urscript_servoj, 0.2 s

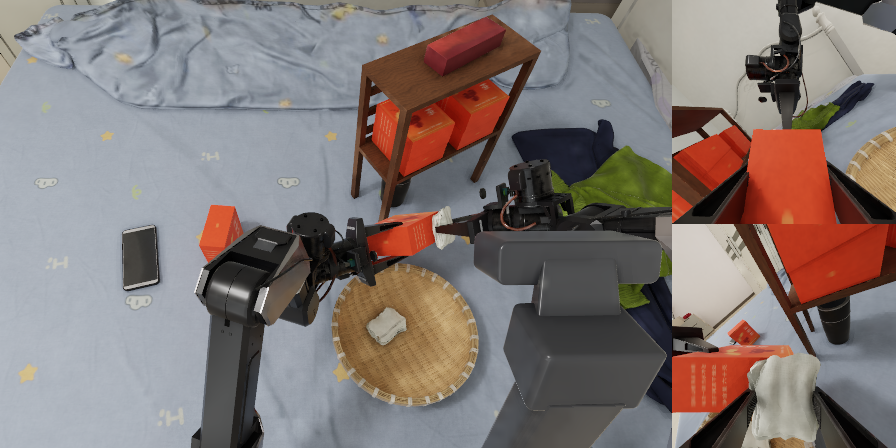R joints 29 108 -73 -5 21 5, 417 -50 198, 35 70 -62, 57 -69 -46, 42. L joints -22 113 -40 -75 -45 58, 381 50 210, 34 -93 -12, -75 -19 -63, 49. Camera 0 194 876, 53 -4 -85, -4 -100 2
servoj([0.5076, 1.8804, -1.2816, -0.0839, 0.3614, 0.0873]) # right
rq_move(140) # right
servoj([-0.3839, 1.9769, -0.6917, -1.3169, -0.7901, 1.0083]) # left
rq_move(121) # left

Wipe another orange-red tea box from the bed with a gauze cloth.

servoj([0.4889, 1.8024, -1.2108, -0.0954, 0.4133, 0.0698]) # right
rq_move(255) # right
servoj([-0.3802, 1.9784, -0.6886, -1.3141, -0.7840, 0.8825]) # left
rq_move(238) # left
